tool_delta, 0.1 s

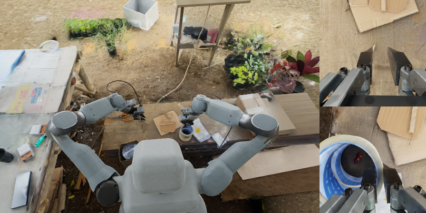R 162 1162 516, -21 98 -5, -25 -1 97, 10. L -130 1140 567, 50 87 4, 9 0 -100, 20. Camera 1252, -1 86 51, 100 2 0

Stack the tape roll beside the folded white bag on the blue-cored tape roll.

R500498510500500500490 L500500500500500500501
